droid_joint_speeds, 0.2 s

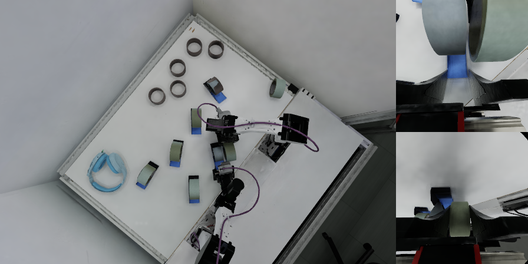R joints 29 96 59 -56 -9 71, 186 -124 63, -14 11 -99, -65 -76 1, 48. L joints -81 92 27 23 -32 -26, 131 -9 25, 62 -53 -57, -65 -76 1, 54. Camera 292 -6 1184, 4 -6 -100, -78 -62 1

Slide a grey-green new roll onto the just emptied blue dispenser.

[0.02, 0.04, 0.04, 0.00, 0.00, 0.02, 0.67, 0.00, 0.00, 0.00, 0.00, 0.00, 0.00, 0.67]
